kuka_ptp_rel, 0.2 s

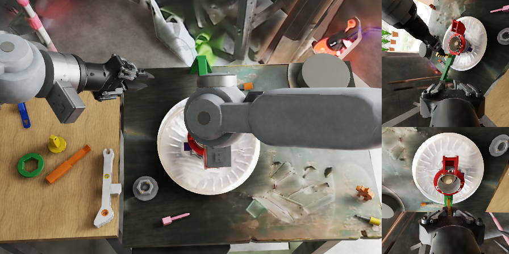R joints 29 82 -85 92 -30 1 -60, 551 63 115, 51 7 -86, -13 99 1, 8. L joints -32 -22 86 -99 7 -21 26, 560 186 180, 41 -58 -70, -40 57 -71, 24. Camera 92 60 959, 43 4 -90, 8 -100 0

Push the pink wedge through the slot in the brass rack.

R: PTP_REL {A1 -0.43, A2 0.00, A3 -0.07, A4 -0.24, A5 -0.31, A6 -0.05, A7 0.17}
R: GRIP(0.0)
L: GRIP(23.8)
